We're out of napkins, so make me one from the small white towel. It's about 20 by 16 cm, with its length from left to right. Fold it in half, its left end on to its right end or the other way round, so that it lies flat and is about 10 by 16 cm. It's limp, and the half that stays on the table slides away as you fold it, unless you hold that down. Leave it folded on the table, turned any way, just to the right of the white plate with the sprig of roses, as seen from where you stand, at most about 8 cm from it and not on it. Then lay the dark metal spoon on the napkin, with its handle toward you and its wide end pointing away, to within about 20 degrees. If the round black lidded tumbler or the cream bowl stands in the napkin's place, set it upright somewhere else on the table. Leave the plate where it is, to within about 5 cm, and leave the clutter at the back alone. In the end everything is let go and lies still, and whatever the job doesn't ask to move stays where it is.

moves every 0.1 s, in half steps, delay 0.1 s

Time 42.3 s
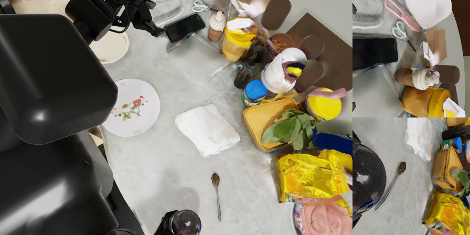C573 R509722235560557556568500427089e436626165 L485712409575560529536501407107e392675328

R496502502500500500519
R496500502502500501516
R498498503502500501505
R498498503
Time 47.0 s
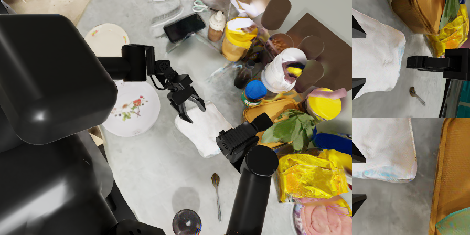C573 R540731293499600501553502415046e524656216 L517731320561547436428500431057e405674341

R504508508498504499500 L502508494500506500500
R504508508 L505504494
R503508507e514488508 L506504492500504500500
R504504505e515486503 L502500494
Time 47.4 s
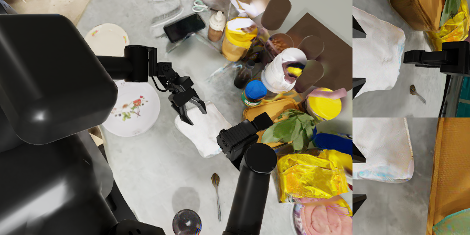C573 R540733294499600501551501414046e524656218 L518733319559547434426499433057e407673343

R508498499 L503498500
R506498499
R504498498
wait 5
R502504501500502500500 L500506500
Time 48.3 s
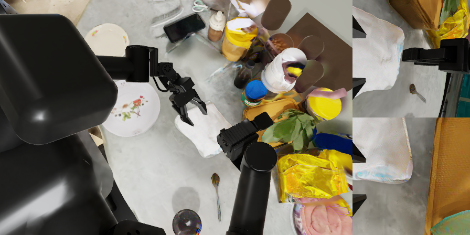C573 R541733294500600500552500414046e525655218 L518733318558547434425500434057e408673343

R500510503 L500510503
R500512503 L502510504
R498512503 L503508502
R499512504 L503508502
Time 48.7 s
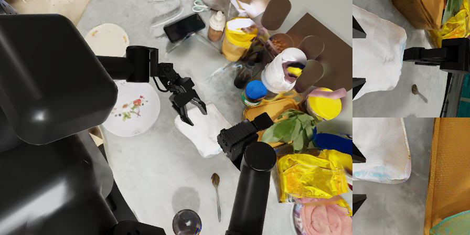C573 R541734294500600500551500414046e525655218 L518734319558547434425499434057e409673343

R499510504500502500500e508492506 L502508504e509494514
R499510502e509490504 L502510504e511494515
R501510498 L499512504
R501510498 L500510503
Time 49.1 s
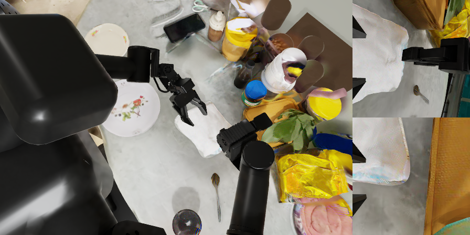C573 R541736295500600501550500413046e526654219 L518736319558547434425499434057e411672344

R500512500 L502510501
R499512502 L503510500
R499512502 L501510498
R499512502 L502510501
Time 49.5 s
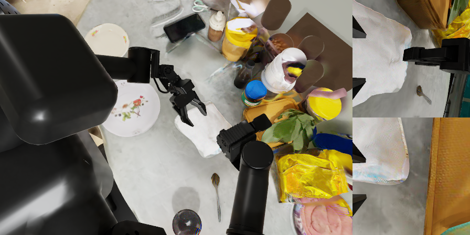C573 R541739295500600500550500413046e526654220 L519739319558547433425500434057e412672345

R497512500 L500512500e512496511
R500500500 L500500500
R500500500 L500500500500500500500
hold
